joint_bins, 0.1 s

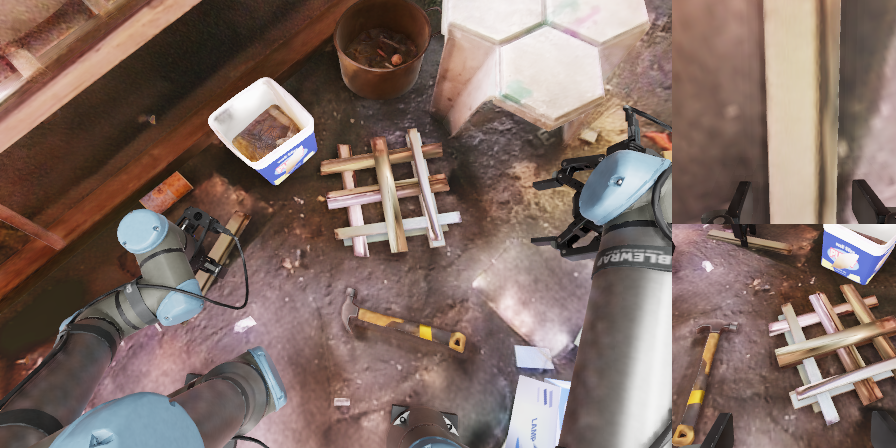R joints -107 -89 -99 -95 127 -110, 420 -332 318, 2 64 -77, 100 -4 0, 88. L joints -54 -86 -148 -36 92 56, 318 301 16, 0 0 -100, -35 -94 1, 67. Camera 204 -85 914, 27 10 -96, 13 -99 -7

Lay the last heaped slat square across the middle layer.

128 128 128 128 128 128 255 128 128 128 128 128 128 183
